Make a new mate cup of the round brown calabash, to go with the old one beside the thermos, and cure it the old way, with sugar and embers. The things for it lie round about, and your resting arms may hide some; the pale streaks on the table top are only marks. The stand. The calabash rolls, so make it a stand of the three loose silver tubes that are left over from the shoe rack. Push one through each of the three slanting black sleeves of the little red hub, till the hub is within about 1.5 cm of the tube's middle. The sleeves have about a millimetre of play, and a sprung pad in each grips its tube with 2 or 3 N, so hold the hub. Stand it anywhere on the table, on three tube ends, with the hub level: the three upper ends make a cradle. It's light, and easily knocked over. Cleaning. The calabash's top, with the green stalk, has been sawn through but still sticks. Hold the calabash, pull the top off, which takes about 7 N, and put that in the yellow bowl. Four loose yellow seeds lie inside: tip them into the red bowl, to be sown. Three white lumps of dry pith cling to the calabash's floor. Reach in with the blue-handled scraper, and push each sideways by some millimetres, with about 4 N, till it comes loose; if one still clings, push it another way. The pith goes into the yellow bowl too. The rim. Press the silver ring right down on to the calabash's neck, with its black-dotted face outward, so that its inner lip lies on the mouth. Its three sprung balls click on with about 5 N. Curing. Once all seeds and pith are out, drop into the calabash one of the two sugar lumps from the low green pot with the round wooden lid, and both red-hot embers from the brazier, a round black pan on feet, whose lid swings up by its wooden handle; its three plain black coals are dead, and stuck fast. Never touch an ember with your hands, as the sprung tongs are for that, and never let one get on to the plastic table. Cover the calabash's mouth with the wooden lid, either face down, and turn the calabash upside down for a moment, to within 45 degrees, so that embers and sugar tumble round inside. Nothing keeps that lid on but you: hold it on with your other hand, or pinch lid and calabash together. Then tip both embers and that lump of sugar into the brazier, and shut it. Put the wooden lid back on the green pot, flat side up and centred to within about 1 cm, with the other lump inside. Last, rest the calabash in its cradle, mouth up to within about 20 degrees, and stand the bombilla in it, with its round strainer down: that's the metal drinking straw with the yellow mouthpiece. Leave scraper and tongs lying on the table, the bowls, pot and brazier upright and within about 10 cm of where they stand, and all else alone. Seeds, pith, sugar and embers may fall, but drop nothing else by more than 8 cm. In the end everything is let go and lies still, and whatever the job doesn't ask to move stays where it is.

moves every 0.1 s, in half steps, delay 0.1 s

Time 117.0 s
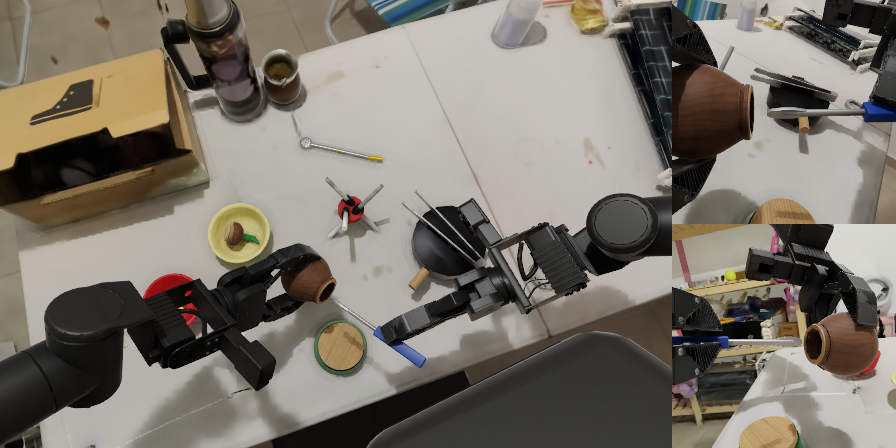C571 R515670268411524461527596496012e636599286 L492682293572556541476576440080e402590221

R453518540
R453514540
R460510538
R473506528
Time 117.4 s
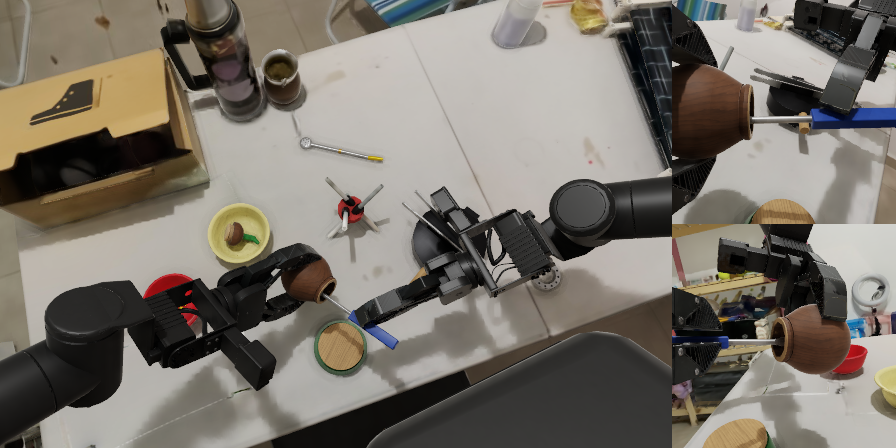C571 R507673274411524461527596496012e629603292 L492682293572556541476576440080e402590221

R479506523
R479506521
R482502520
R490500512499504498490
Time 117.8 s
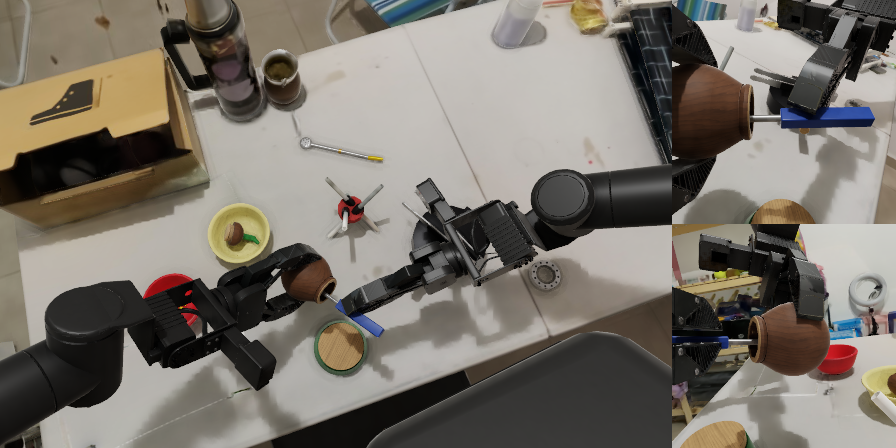C571 R503674278411524461527596496012e625605295 L492682293572556541476576440080e402590221

R498500508496508493490
R501498504499512496490
R502500507504516499490
R503500505509516505490
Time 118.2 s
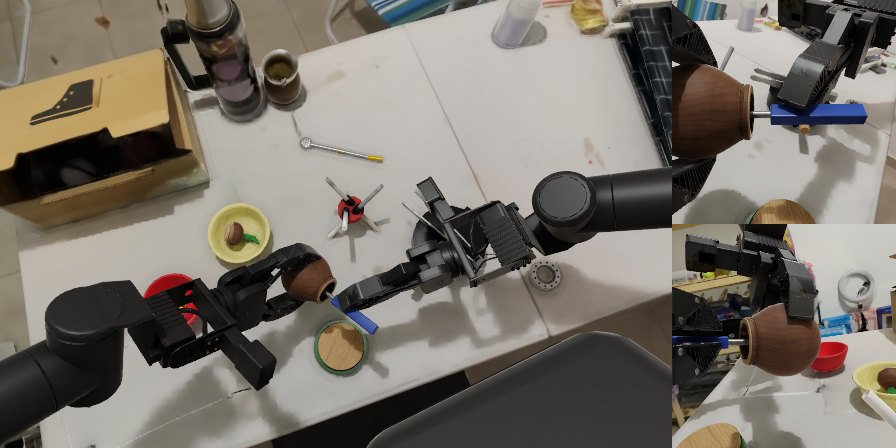C571 R501674280409526469529595495012e627605293 L492682294572556541476576440080e402590221

R502498499514514510490
R501496498512502516490
R501496496510492517490
R499504502507484512490
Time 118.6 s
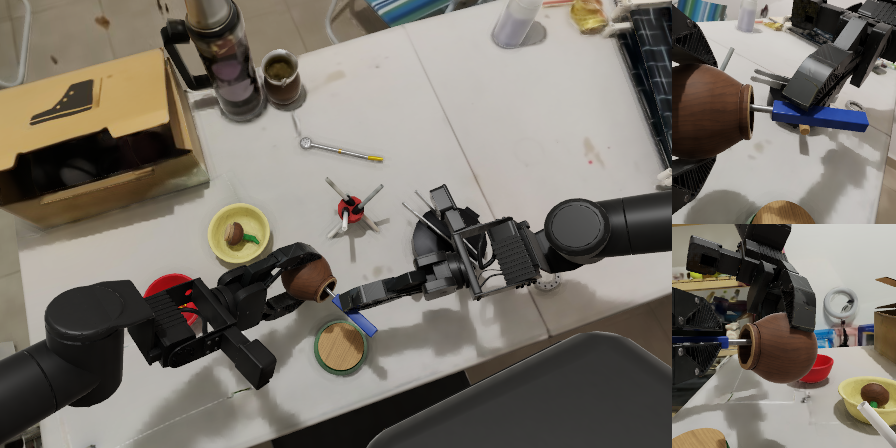C571 R502673279406519472519598503012e628606292 L492682294572555541476576440080e402590221

R499502504504480509490
R496500507501478504490
R495500509498478499490
R493500510495480494490
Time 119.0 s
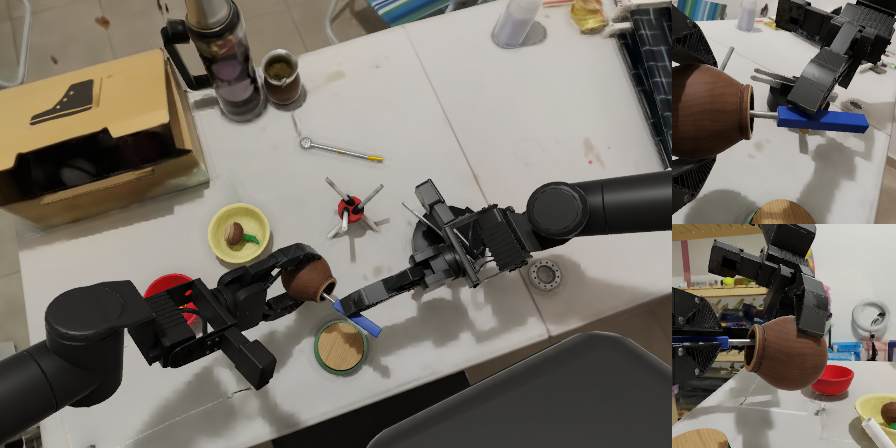C571 R502674277411515457515599504012e622607296 L492682293572556541475576440080e402590221

R495502509492482491490
R497502510489488486490
R498502508487494482490
R498502506487500482490
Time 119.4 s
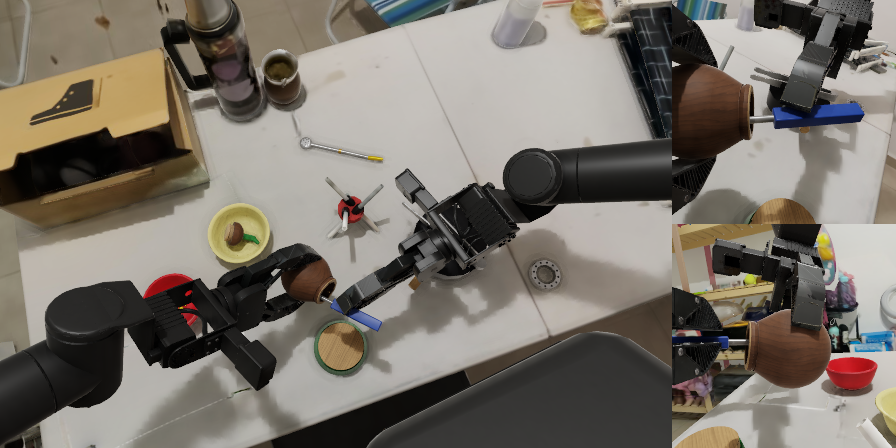C571 R501674278417520448524597498012e616606300 L492682293572556541475576440080e402590221

R500502506489506480490
R503504505493512481490
R503500503496516484490
R503498503499520489490
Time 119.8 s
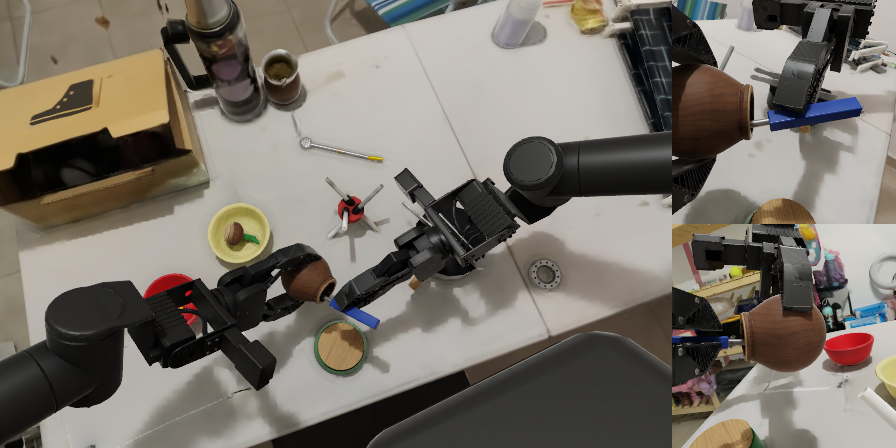C571 R501675279416528453537593490012e618604300 L492682293572556541475576440080e402590221

R504496501502522494490
R507498498504522499490
R506500500510522503490
R506500502512518508490
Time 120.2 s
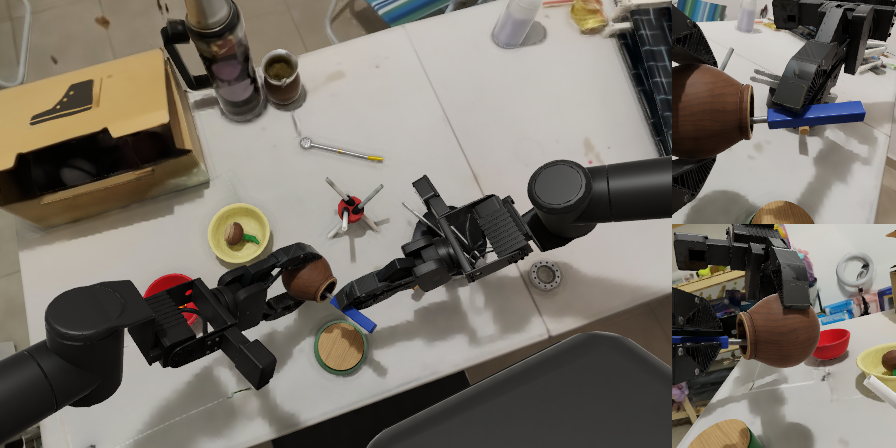C571 R501675280411531468536593489012e625603295 L492682294572555541476576440080e402590221

R504496499513514512490
R503498497514506515490
R504498495514500517490
R502500499512494516490
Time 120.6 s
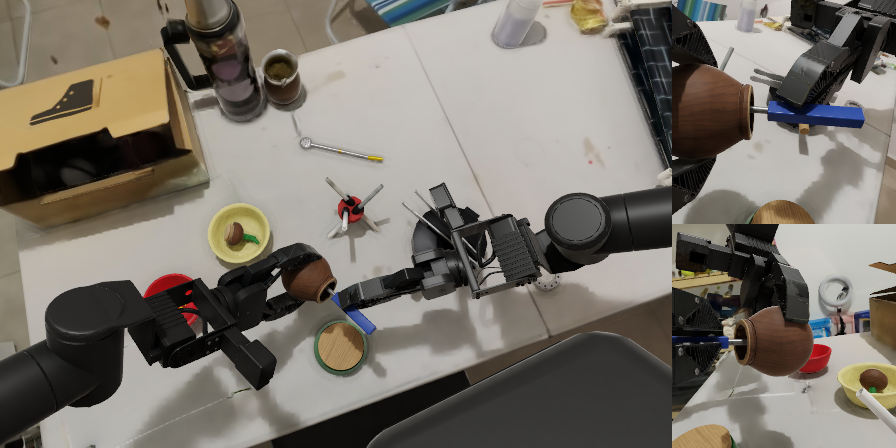C571 R501674280406525475526596497012e629604292 L492682294572555541476576440080e402590221

R502504501510488515490
R500506500501482504490e469498526
R500506500491478495490
R498500508491486489490
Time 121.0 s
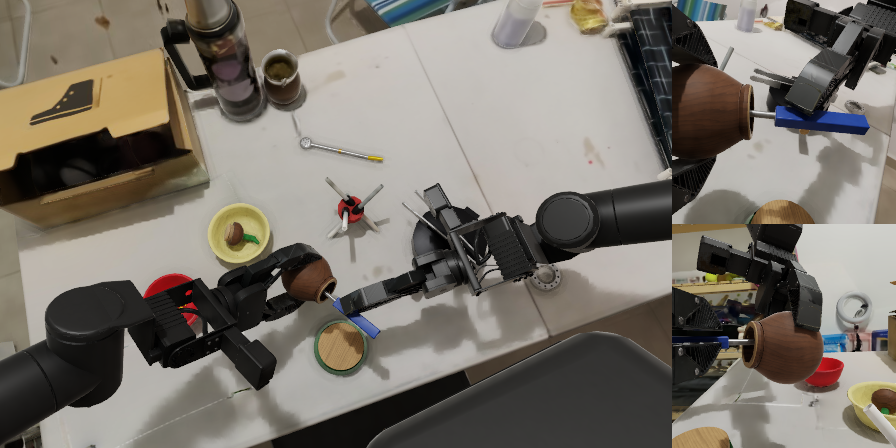C571 R502674278409519464520598501012e625605294 L492682293572556541475576440080e402590221

R498502508490496485490
R501500504492500491490
R501500504
hold
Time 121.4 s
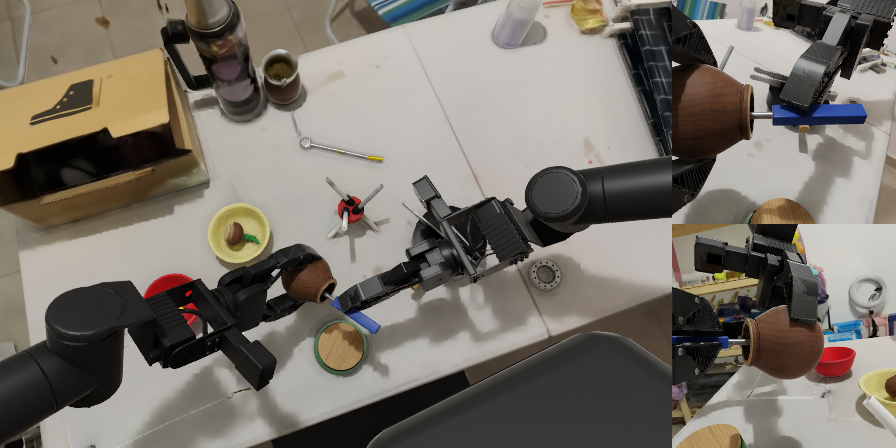C571 R502674279411523461526596496012e623603297 L492682293572556541475576440080e402590221

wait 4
R522492483
R546486465
R548486464
R547486461
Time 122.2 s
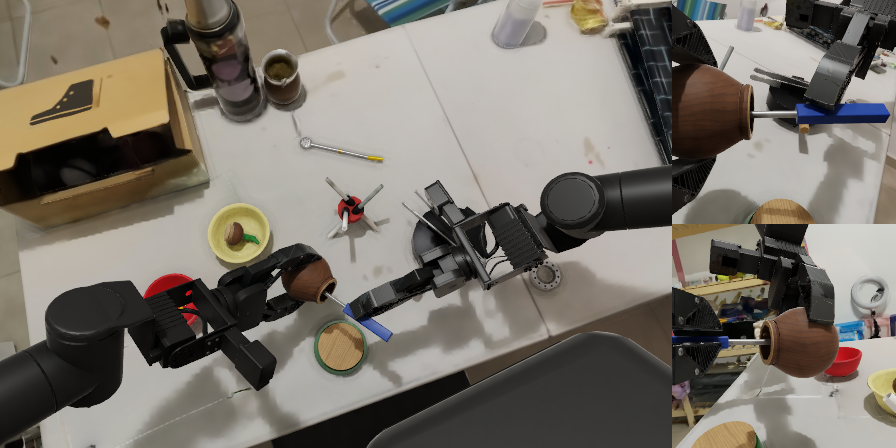C571 R507673275411523461526596497012e628601294 L492682293572556541475576440080e402590221

R550484456
R547488461
R547486461
R553484455
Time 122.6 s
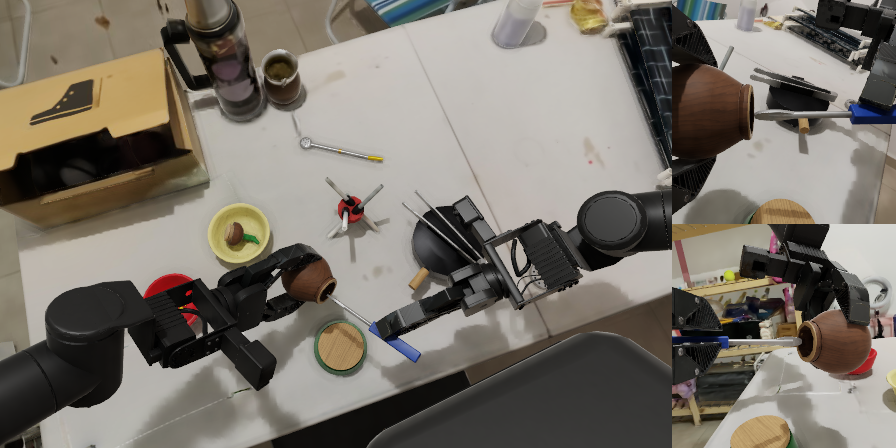C571 R517669267411523461526596497012e637597286 L492682293572556541475576440080e402590221

R547486461
R523492480 L476504518499496502490
R506498493 L453508539499492504490
R501500496 L442510550500490506490
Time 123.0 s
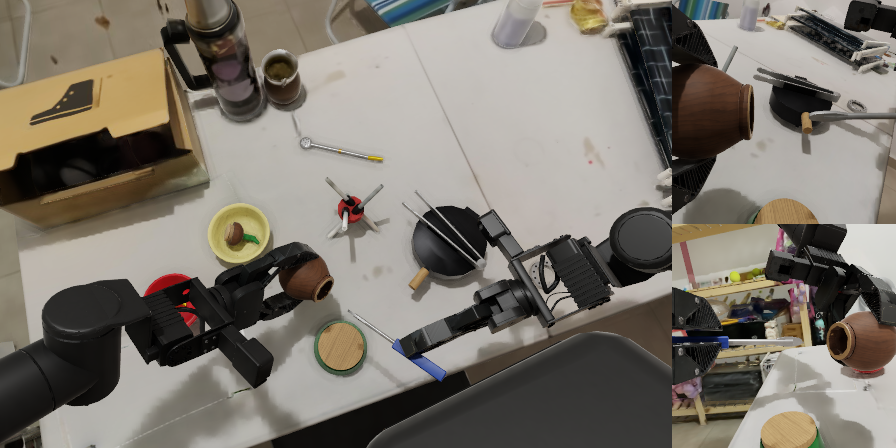C571 R523668262411523461526596496012e642594281 L488683297571556543477576439080e402590222

R501500496 L442508550500490506490
L442508550500490506490
L442508550500490506490
L442510548498490508490
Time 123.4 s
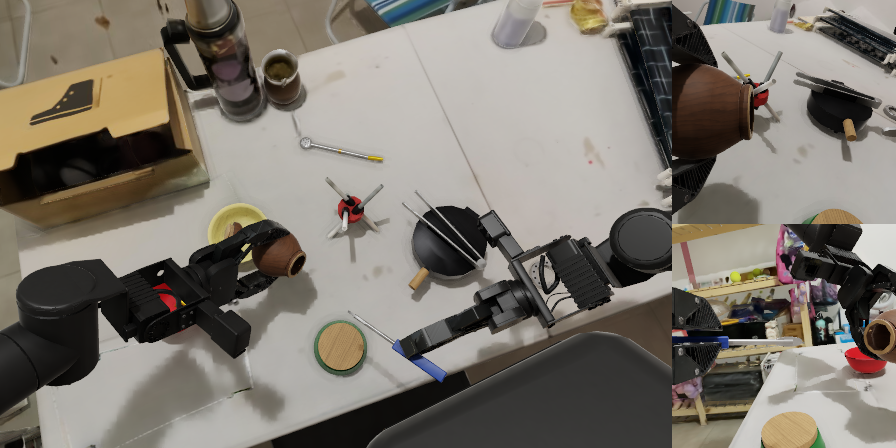C571 R523668262411523461526596496012e642594281 L476685306565559548478575437080e403589224

L442510548498490508490
L442508550500490506490
L442508550500490506490
L442510548500490506490
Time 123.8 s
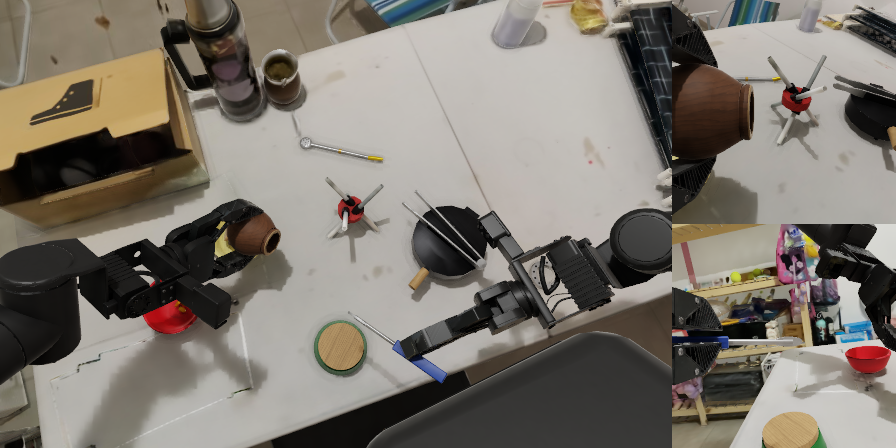C571 R523668262411523461526596496012e642594281 L466687315560562551479573435080e404589226

L448510543498490506490
L465508527499494504490
L473506521499496504490
L473506521499494504490
